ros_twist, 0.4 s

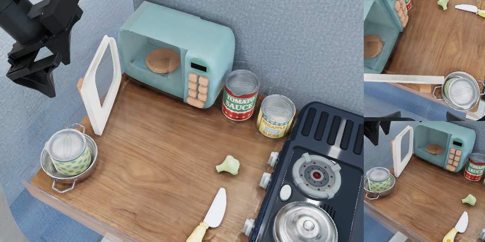R 317 190 133, 19 -47 -86, -94 -34 -2, 74. Camera 18 -218 623, 52 28 -81, 47 -88 0

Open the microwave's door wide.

finished: true
